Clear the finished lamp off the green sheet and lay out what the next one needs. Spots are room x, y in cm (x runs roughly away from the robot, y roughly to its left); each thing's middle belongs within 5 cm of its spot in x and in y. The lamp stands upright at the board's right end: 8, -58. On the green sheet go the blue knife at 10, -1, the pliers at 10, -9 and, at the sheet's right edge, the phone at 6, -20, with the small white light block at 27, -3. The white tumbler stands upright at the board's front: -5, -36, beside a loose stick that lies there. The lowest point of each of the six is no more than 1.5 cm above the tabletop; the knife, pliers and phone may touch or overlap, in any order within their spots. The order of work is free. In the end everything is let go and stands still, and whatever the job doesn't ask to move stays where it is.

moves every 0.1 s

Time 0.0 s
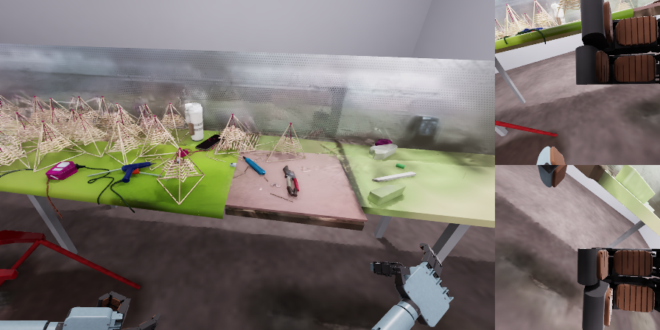C533 R608656355477571566403489479145e600624257 L407676331469547583595507531147e389629250 E500534

R487495493499494498500 B500500499
R476490487497488496500
R463489480496478494475
R452489475495469491475
R449489472496468489473
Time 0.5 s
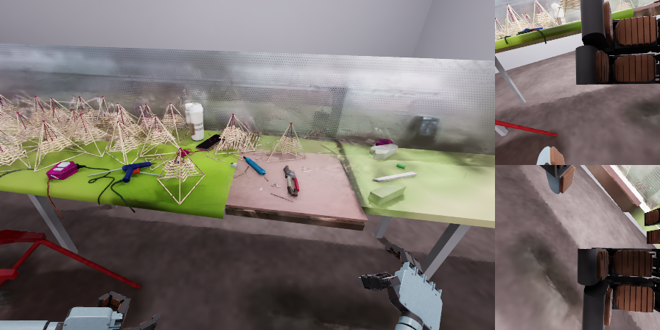C533 R588651345463579549417496444108e613623247 L407676331469547583595507531147e389629250 E500534

R449489472497470489476
R447488473498470488470
R447488474500470489477
R448488475501470489471
R448488475502469488476
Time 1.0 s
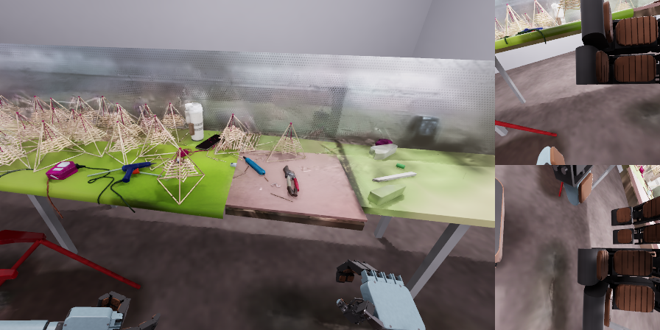C533 R557645330459589522463507407042e628617245 L407676331469547583595507531147e389629250 E500534

R448486477504468489489
R448486479505468489495
R459488484505477492500
R469490489505487495500
R485495496503494498500
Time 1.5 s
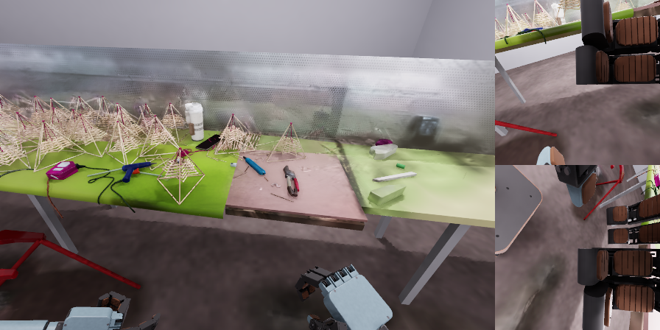C533 R534640320465593512507515401034e633612254 L407676331469547583595507531147e389629250 E500534

R497498500
R502500502
R501499502
R501499502
R501500502
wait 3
R500493500e500493499 L500493500e500493500
R500486500e500486499 L500486500e500486500
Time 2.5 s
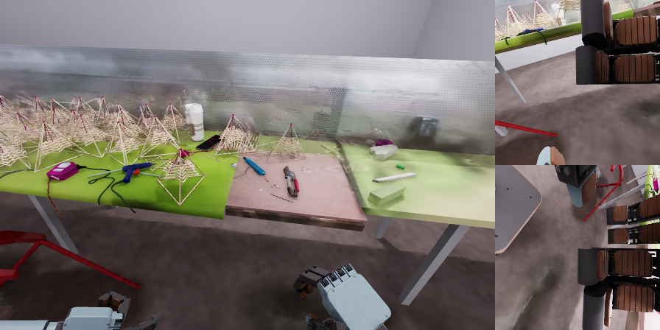C533 R535644320464593512509516402034e636617256 L409681328468547582594507532147e391634247 E500534

R500482500e500482500 L500482500e500482500
R500482500e500482500 L500483500e500482500
R500482500e500482500 L500483500e500482500
R501482500e500482500 L500482500e500483500
R500482500e500483500 L500482500e500483500
